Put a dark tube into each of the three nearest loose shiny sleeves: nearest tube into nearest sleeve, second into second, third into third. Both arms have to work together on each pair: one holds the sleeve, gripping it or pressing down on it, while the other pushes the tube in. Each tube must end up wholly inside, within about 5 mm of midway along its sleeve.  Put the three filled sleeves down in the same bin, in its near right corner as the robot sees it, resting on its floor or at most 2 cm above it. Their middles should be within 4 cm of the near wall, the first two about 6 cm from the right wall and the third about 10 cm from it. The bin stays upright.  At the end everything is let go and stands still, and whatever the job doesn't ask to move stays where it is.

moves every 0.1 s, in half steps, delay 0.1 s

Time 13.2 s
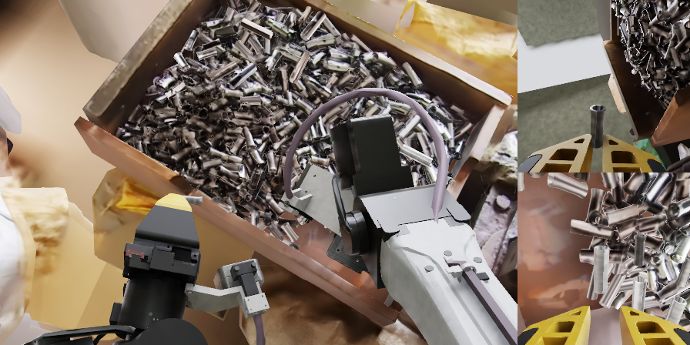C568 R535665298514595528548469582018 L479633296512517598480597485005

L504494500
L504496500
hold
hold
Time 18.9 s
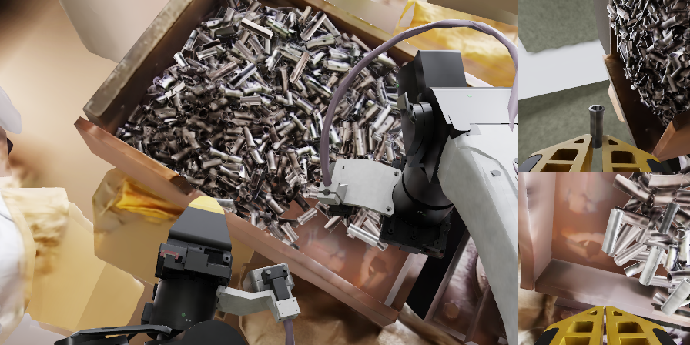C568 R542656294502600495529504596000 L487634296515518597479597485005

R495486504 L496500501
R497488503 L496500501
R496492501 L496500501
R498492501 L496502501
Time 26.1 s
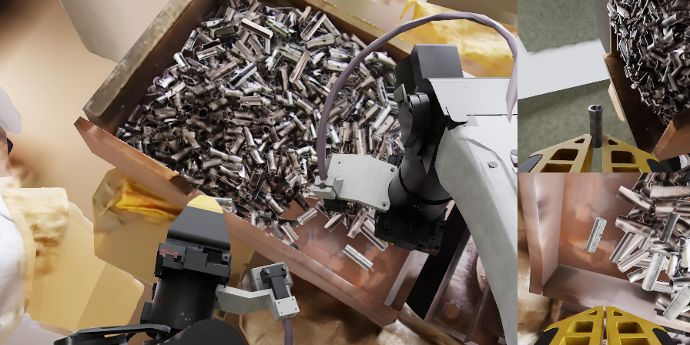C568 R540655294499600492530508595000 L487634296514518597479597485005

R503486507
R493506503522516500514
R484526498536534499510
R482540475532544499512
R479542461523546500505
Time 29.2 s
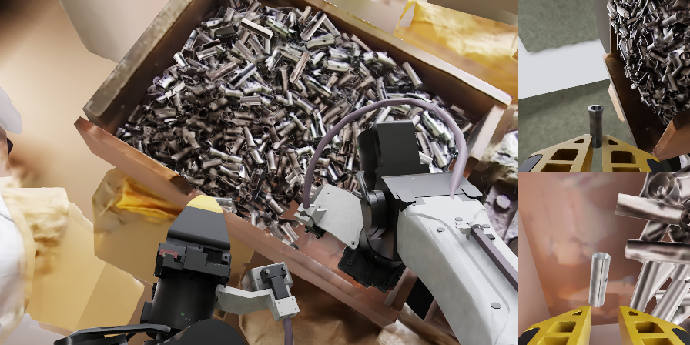C568 R536675290502600505554494584017 L487634296514518597479597485005

R497516497494498502500
R497516497494498502500
R500500500500500500500
R500500500
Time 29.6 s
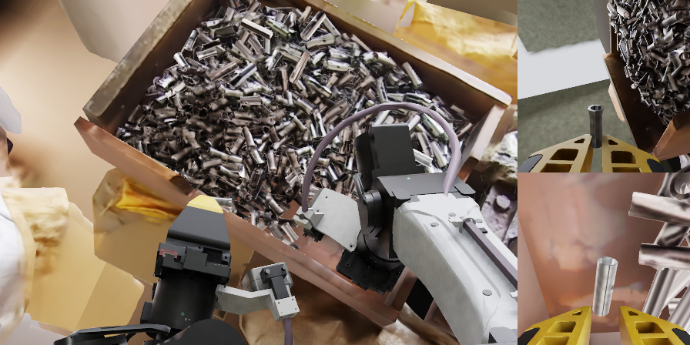C568 R536677290502600503554496584017 L487634296514518597479597485005

hold
hold
hold
hold
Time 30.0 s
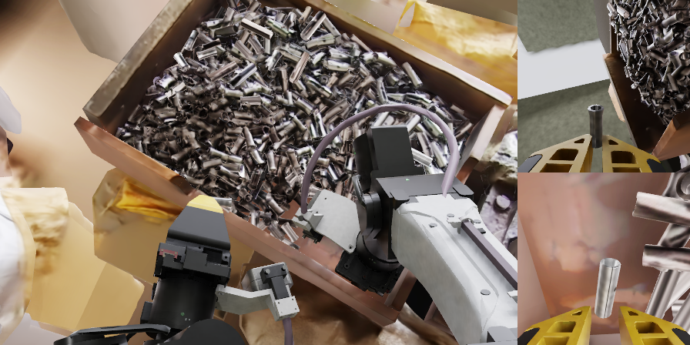C568 R536678289502600503554497584017 L487634296514518597479597485005

R505478509501520502500
R508460516503538503500
R507450523508564505500
R503444531514580508500
R499448530517602511511
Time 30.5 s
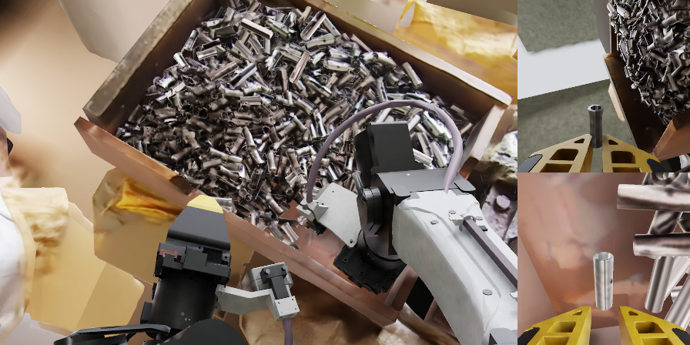C568 R536676289503600501568497573017 L487634296514518597479597485005

R494454530518618513511
R488462526518628514512
R484468521517632517507
R484470519516626515509
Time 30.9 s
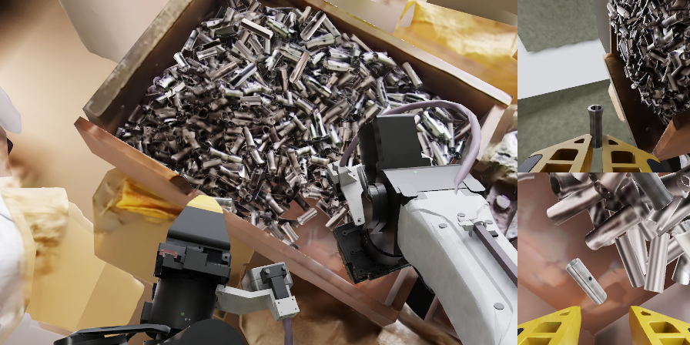C568 R536673291503600506596496526033 L487634296514518597479597485005

R482476513516618513506
R483490506511598511507
R489502498507582508505
R493512492504562505506
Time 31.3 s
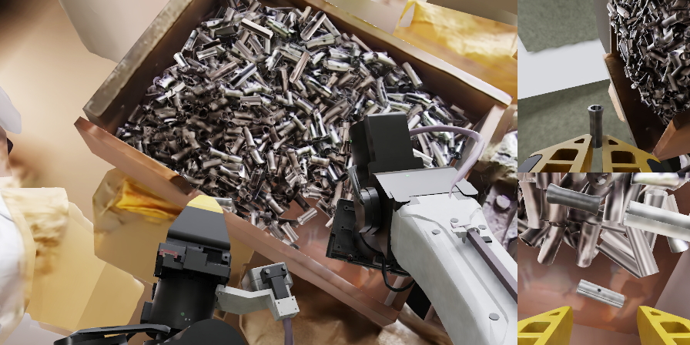C568 R533672293502599510596501472043 L487634296514518597479597485005

R496520489501550504500
R499512492500532500500
R500504496499518498500
R502500499499508498500
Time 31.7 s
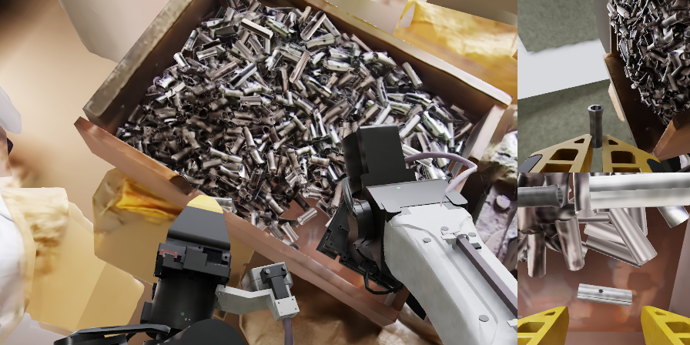C568 R532674291503599510587503450048 L487634296514518597479597485005

hold
hold
hold
R502506499
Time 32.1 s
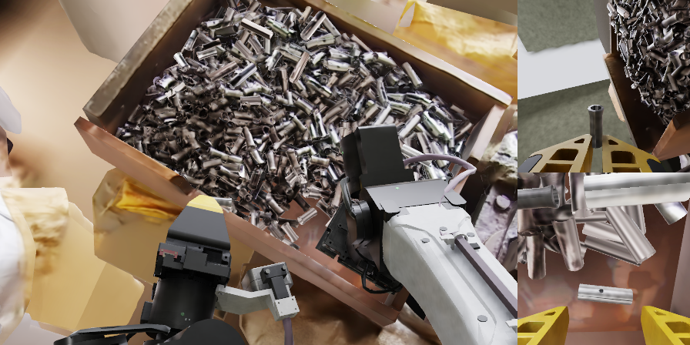C568 R532674291503599510585503448048 L487634296514518597479597485005

R499512498497500499500
R499516496
R499520496494500500500
R499522496494500500500
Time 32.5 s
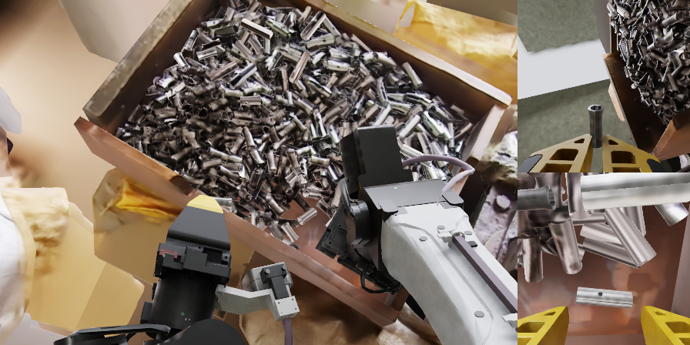C568 R533676291503599510585502447048 L487634296514518597479597485005

R499520498
R498516501
R499518503498498501500
R499516498
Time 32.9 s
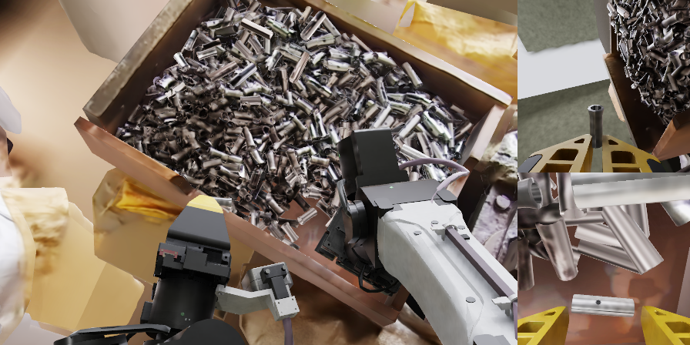C568 R533678291504600508585501447048 L487634296514518597479597485005

R499514496
R499512498
R499512498496498500500
R499514496
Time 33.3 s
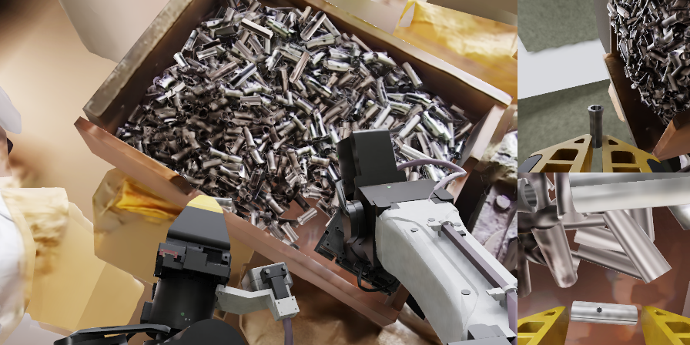C568 R533680291504600507585501447048 L487634296514518597479597485005

R499512498
R500500500500500500500
hold
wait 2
R500500500500500500472
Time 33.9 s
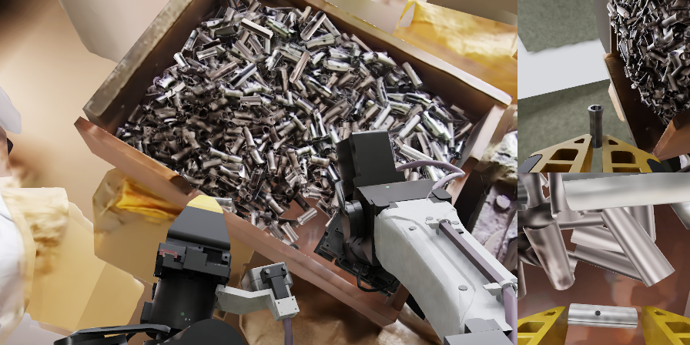C568 R533680291504600507585500447048 L487634296514518597479597485005

R500500500500500500472
R500500500500500500479
R500500500500500500479
R500500500500500500479
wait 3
R500496504
R498490507503500501490
R498486511
R498482516506500500490
R498478522509500501490
R497474527509500501490
R497472527509500501490
R497466525509500501490
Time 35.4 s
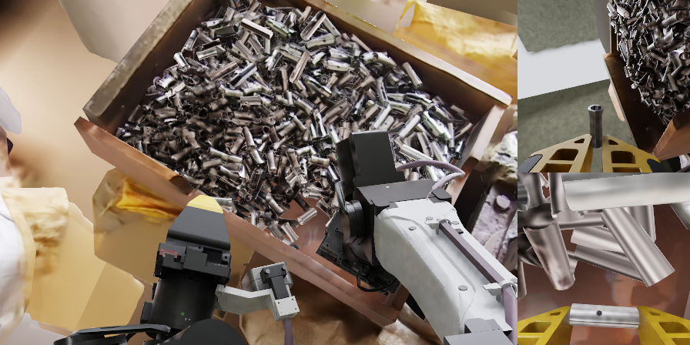C568 R533680291504600507585500447041 L487634296514518597479597485005

R497464520509500501490
R498460516507500502490
R498456516507500502490
R496452519509500501490
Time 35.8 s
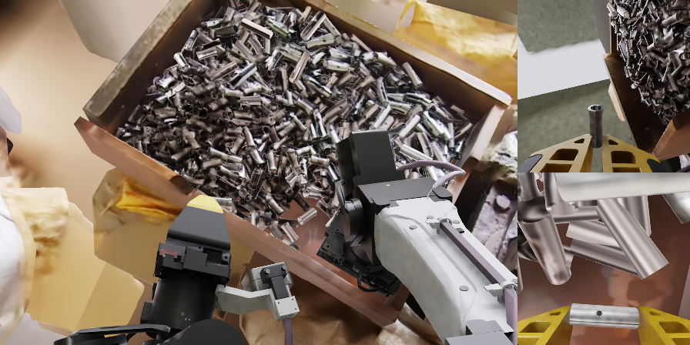C568 R533680290504600504585499447041 L487634296514518597479597485005

R497450527511500500490
R500450528509500501490
R499452530509500501490
R501458536511500502490
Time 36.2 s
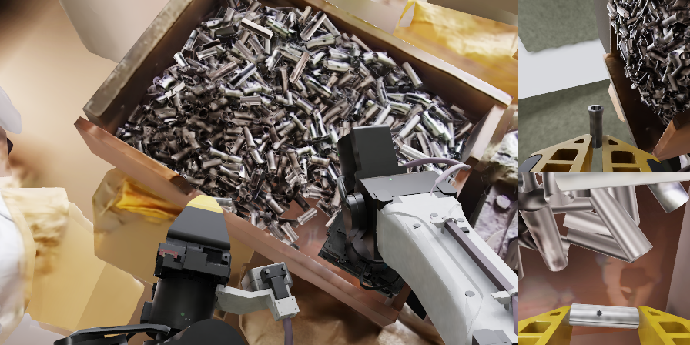C568 R533677289505600502585497447041 L487634296514518597479597485005

R502464540511500502490
R505468541511500502490
R506472538509498501490
R506478532507498502490
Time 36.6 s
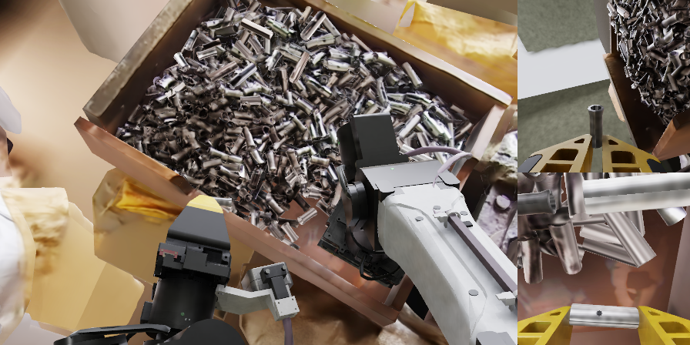C568 R532674292504600505585499447041 L487634296514518597479597485005

R510484531
R512490532
R513494534
R511492530
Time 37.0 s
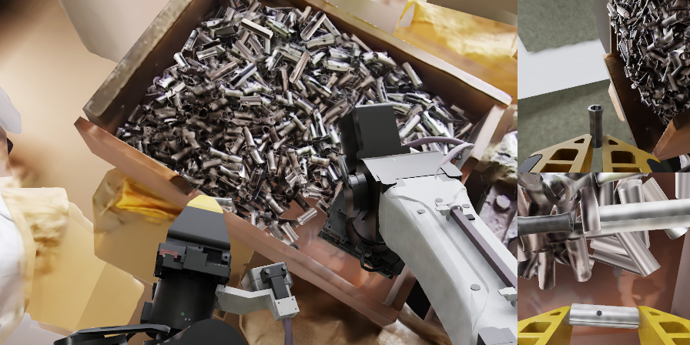C568 R533673295504600506585500447041 L487634296514518597479597485005

R509494524
R508498521
R509500518
R509498518
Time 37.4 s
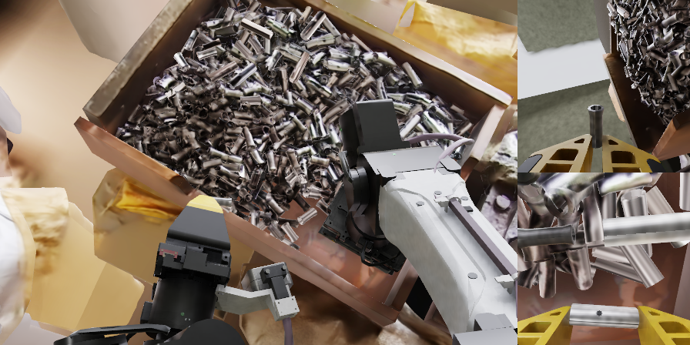C568 R533674296504600505585499447041 L487634296514518597479597485005

R509498518
R509500518
R509502518
R500500500500500500490
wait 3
R506496504
R504490505504500499490
R506490510507500497490
R510488515509500495490
R511492517509500495490
R511494517508500493490
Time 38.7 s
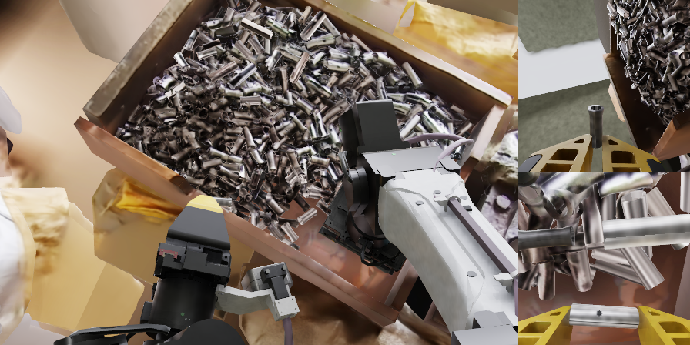C568 R533674296505600506585499447041 L487634296514518597479597485005

R510498515506500493490
R509502512504500494490
R507502506
R504502505
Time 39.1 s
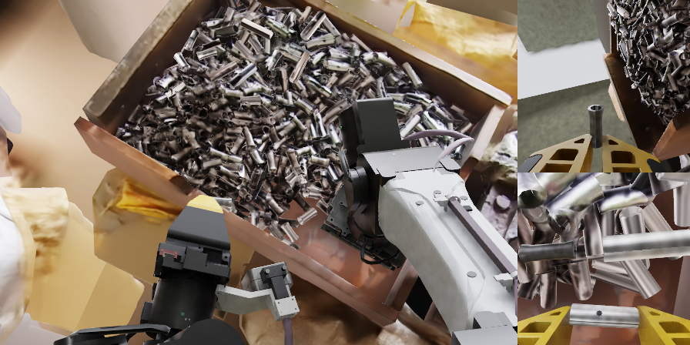C568 R534674298507599508585498447041 L487634296514518597479597485005

R504502505
R502502506
R501502504
R501500504
R501500504
R501500504
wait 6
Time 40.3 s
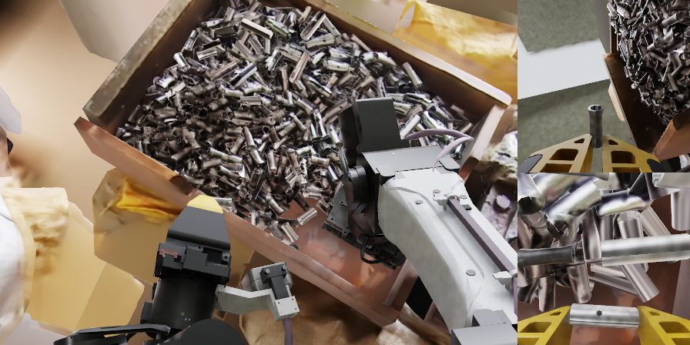C568 R535674298508599508585497447041 L487634296514518597479597485005

hold
R498500501501500502514
R498500501501500502508
R498500501501500502505
hold
